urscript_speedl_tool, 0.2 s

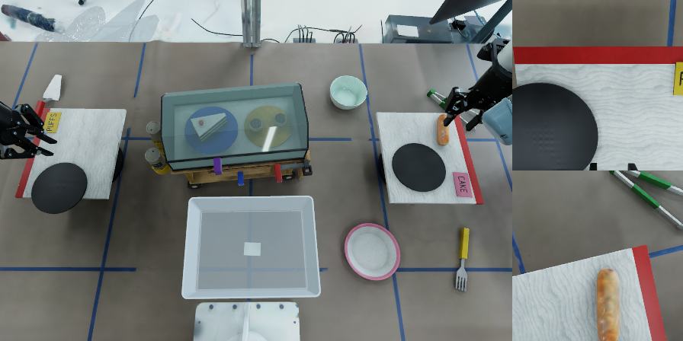R 515 625 363, -4 98 -17, 97 0 -25, 54. L -516 627 299, 21 98 0, 2 0 100, 31. Camera 811, 0 94 35, 100 0 0

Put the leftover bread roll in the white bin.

speedl(in_tool([0.013, -0.001, 0.022, -0.02, 0.10, -0.06]), a=5) # right
rq_move(97) # right
speedl(in_tool([0.000, 0.000, 0.000, 0.00, 0.00, 0.00]), a=5) # left
rq_move(168) # left
